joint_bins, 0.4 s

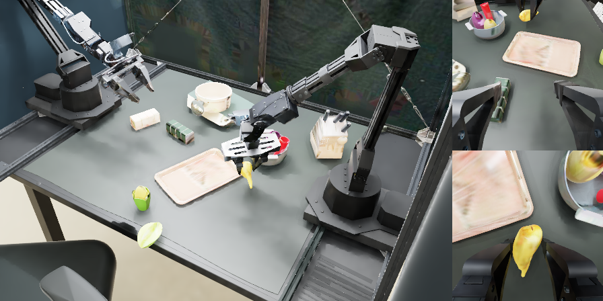R joints 18 -7 49 -22 41 76, -39 -186 55, 17 20 -96, 75 -67 0, 35. L joints -5 -42 70 12 4 -8, -15 169 174, -5 -85 -53, -100 8 -3, 55. Camera -810 -574 803, 68 40 -62, 51 -86 0

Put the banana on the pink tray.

128 126 126 132 134 124 0 128 128 128 128 128 128 255
